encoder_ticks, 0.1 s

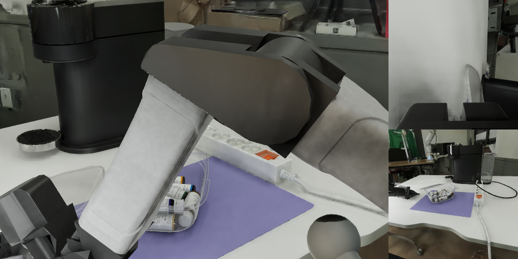R joints 31 149 88 30 33 -67, 556 184 12, 89 -10 -44, 43 -13 89, 0. Camera -28 394 421, 74 -57 -37, -61 -79 0
2398,3748,3045,2389,2424,1290,0

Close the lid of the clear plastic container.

2392,3756,3062,2395,2426,1286,0
